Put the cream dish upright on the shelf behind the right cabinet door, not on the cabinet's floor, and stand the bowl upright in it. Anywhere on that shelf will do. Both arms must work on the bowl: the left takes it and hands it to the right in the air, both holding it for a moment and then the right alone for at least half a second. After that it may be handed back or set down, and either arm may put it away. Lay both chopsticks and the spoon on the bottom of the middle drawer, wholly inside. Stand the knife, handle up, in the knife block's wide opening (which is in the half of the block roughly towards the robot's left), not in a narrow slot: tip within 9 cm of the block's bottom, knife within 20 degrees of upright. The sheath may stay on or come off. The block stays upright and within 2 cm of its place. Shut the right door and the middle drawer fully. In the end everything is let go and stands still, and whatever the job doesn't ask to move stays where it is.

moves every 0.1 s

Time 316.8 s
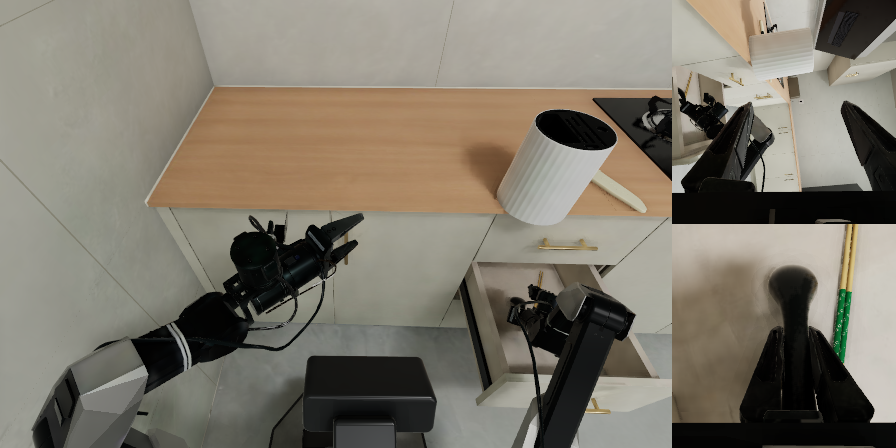C547 R636733365525573564594499465022 L506605339579499561508401488074

R494527493495500503490
R494523491494500503521
R494519491494500503521
R495514492496500502518
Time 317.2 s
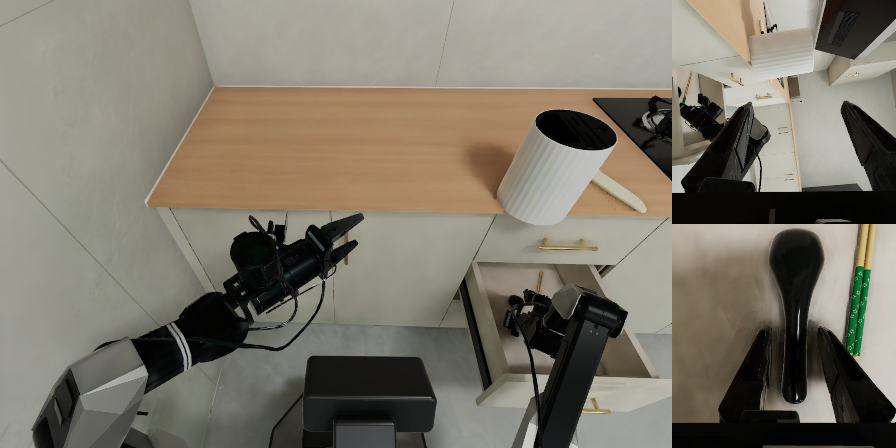C547 R634739363523577560593500464040 L506605339579499561508401488074

R499504498
R500502499
R499502498
R499502499
R499493496
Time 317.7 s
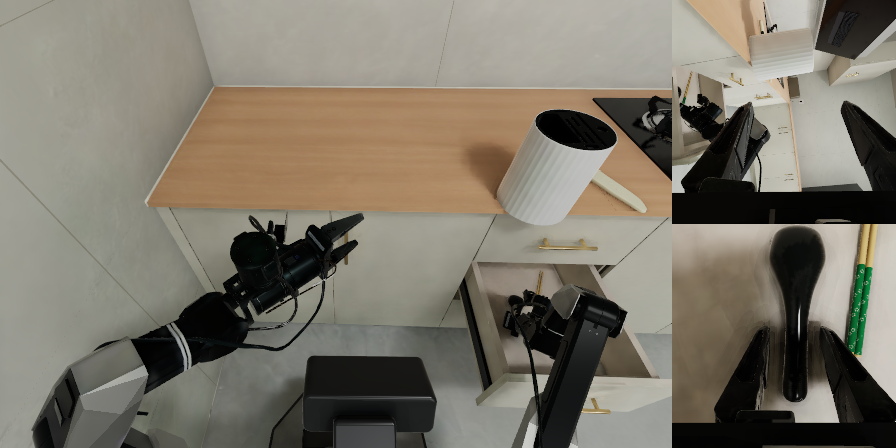C547 R634740362523577560593500464042 L506605339579499561508401488074

R498483495
R498469494
R499459495
R498454491
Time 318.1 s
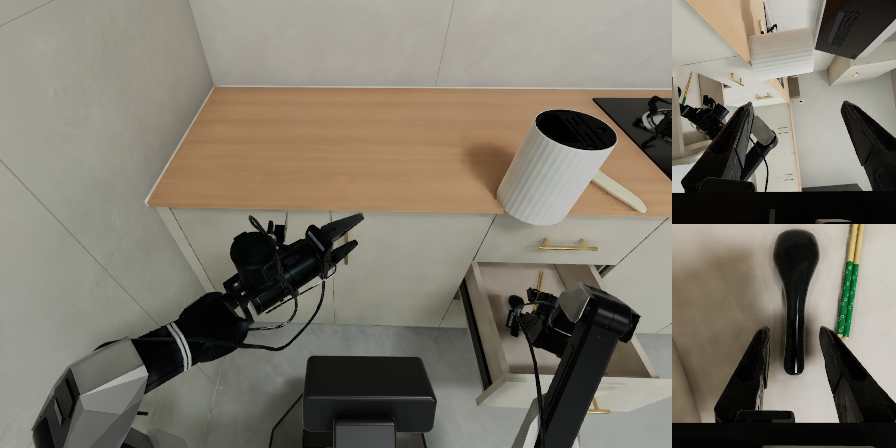C547 R632731359522578558594500465042 L506605339579499561508401488074

R496452489
R493451483501499499500
R491451478500499500500
R491453477
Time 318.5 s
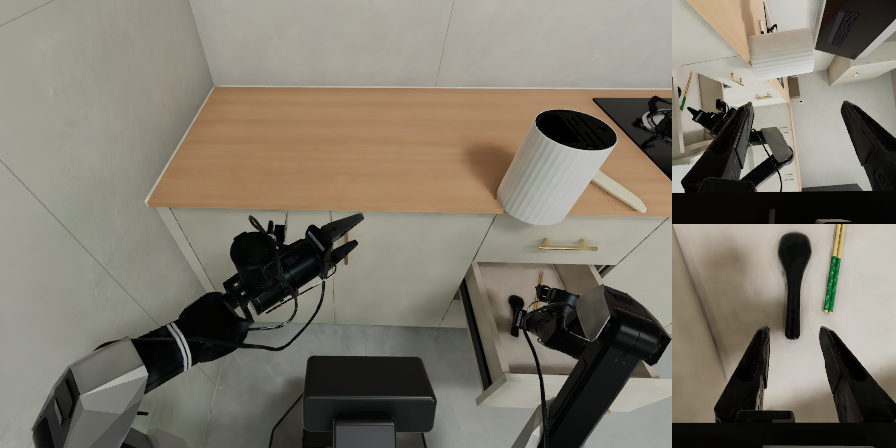C547 R629716351521580557594500465042 L506605339579499561508401488074

R491455477501500499500
R495471487
R499484497
R501495500
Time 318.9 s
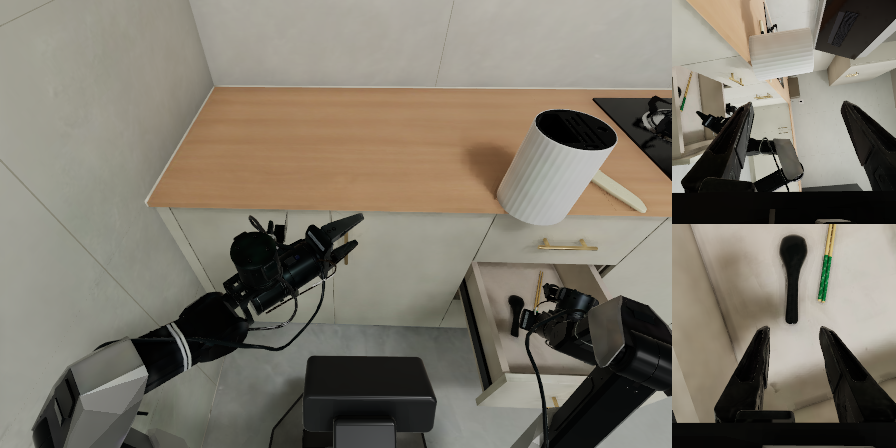C547 R627707346521579557594500465042 L506605339579499561508401488074

R501498500
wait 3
R496492491499499500495
R491486482497499501495
R486474470495498502485
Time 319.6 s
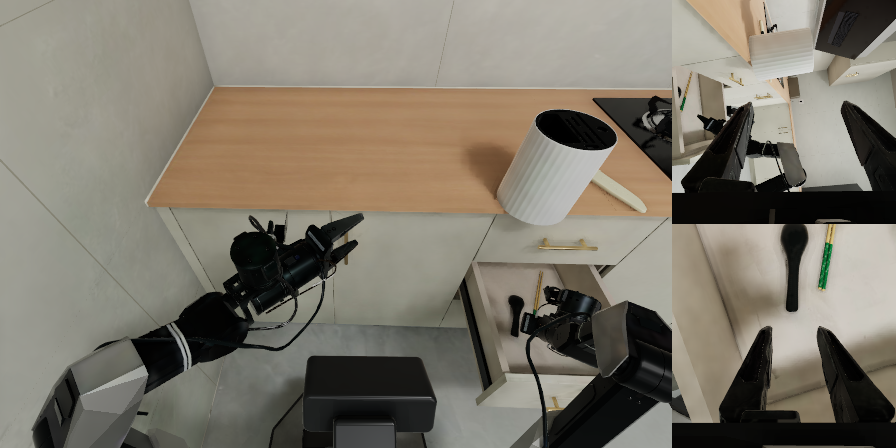C547 R624705341519582553594500466036 L506605339579499561508401488074

R482466463495497502488
R481461460495498501483
R482461459496498501488
R486471462496498501487
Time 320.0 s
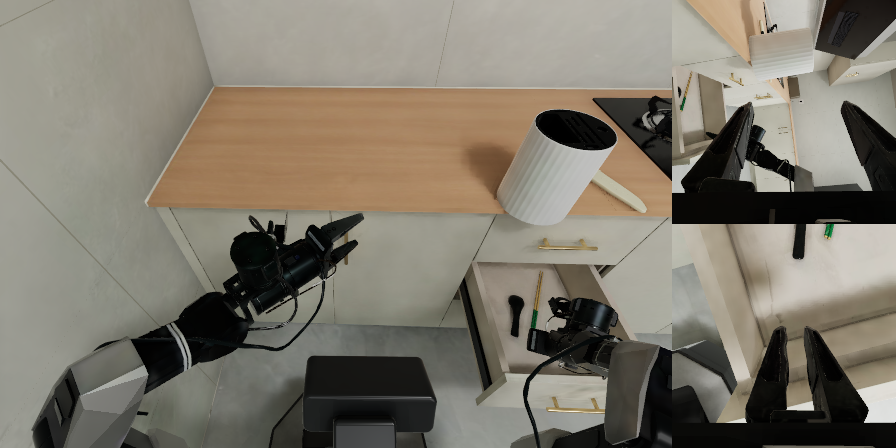C547 R616694324514589544595500470015 L506605339579499561508401488074

R490480465497498501492
R491487466496498501500
R496492479
R497496479499500500500
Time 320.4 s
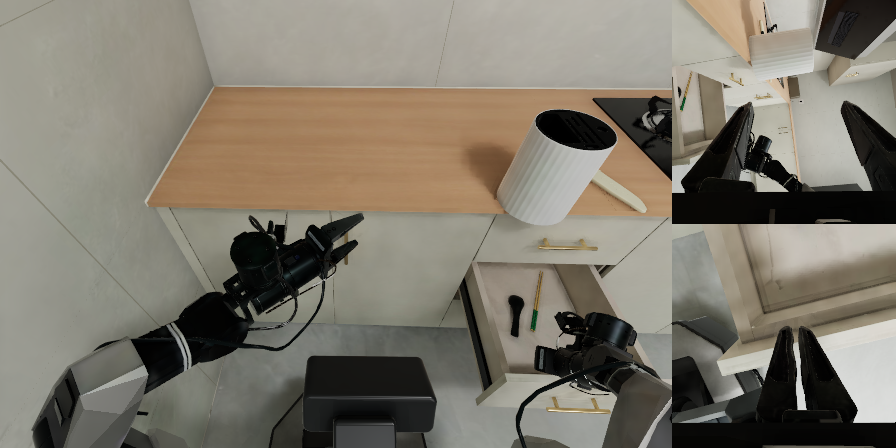C547 R613690313512591539596499472009 L506605339579499561508401488074

R496501471496498501500
R495503462495499502500
R497501477
R498509480498501501492
